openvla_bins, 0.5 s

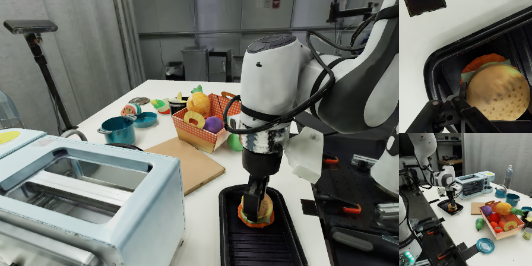R 127 163 498, 6 87 49, -44 46 -77, 68. Camera 431, -4 -87 -49

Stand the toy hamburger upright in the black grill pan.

128 128 128 128 128 128 80
